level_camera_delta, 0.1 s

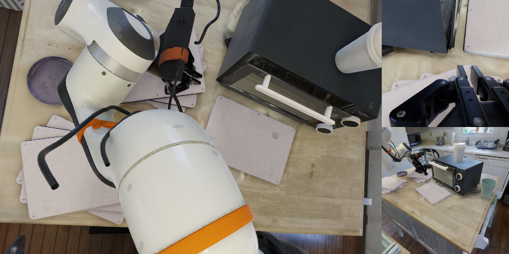R 193 672 178, 80 58 -15, -19 2 -98, 14. Camera 735, 26 96 8, 97 -26 0

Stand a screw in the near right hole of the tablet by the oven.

R486483489502500522501
